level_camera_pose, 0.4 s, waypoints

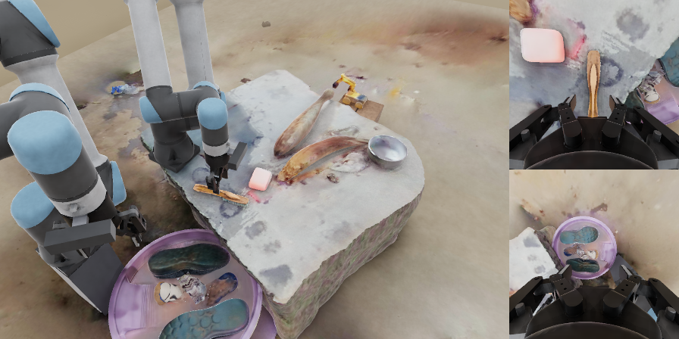R -278 565 319, -2 100 1, -96 -1 -26, 85. L -112 799 682, 0 100 0, -33 0 -94, 61. Camera 876, 0 73 68, 100 0 0
R430641330498600501404499474085 L472700420500600500467500406061

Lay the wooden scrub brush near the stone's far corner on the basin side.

L472708420500600500467500405061
